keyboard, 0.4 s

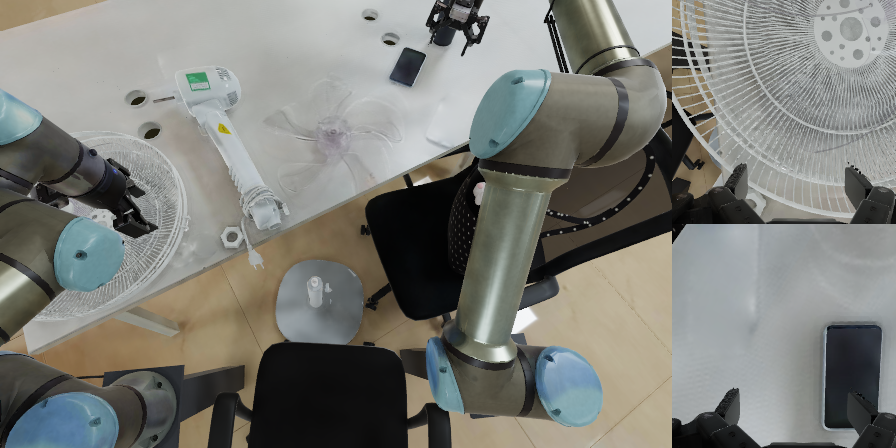R 335 646 777, 0 100 0, -91 0 41, 87. L -363 620 258, 7 100 6, -44 -2 90, 80. Camera 767, 4 93 36, 100 -4 0

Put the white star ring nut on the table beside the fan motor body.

L> d96 f18 s6 k2 e13 j3 x1
